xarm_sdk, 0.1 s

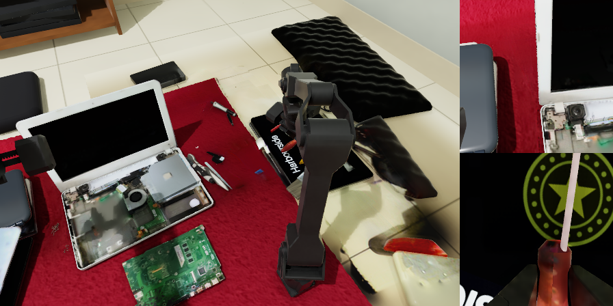R 326 -451 57, 7 -30 -95, -97 -26 1, 13. L 354 219 284, 76 -2 -65, -4 -100 -1, 86. Camera -127 -5 707, 58 -28 -77, -44 -90 0
right.set_servo_cartesian([325.9, -450.5, 56.6, 179.2, -17.6, -74.6])
right.set_gripper_position(126)
left.set_servo_cartesian([354.0, 219.1, 283.7, -179.1, -49.1, -2.9])
left.set_gripper_position(849)

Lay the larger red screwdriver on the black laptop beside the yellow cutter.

right.set_servo_cartesian([326.0, -450.6, 41.3, 179.1, -17.5, -74.3])
right.set_gripper_position(70)
left.set_servo_cartesian([354.0, 218.9, 283.9, -179.1, -49.2, -2.9])
left.set_gripper_position(850)
